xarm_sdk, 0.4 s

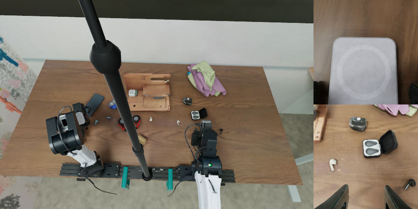R 194 -254 147, 83 -3 -56, -3 -100 1, 35. L 192 435 16, -9 57 -82, 99 16 0, 91. Camera -152 -36 1001, 49 0 -87, 3 -100 1
right.set_servo_cartesian([193.9, -254.4, 147.5, 178.9, -55.7, -0.5])
right.set_gripper_position(325)
left.set_servo_cartesian([191.9, 434.8, 15.9, 179.7, -35.0, 99.1])
left.set_gripper_position(850)

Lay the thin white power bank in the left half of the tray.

right.set_servo_cartesian([193.9, -254.4, 147.5, 178.8, -55.8, -0.4])
right.set_gripper_position(314)
left.set_servo_cartesian([194.4, 434.8, 16.6, 179.5, -34.9, 99.0])
left.set_gripper_position(779)
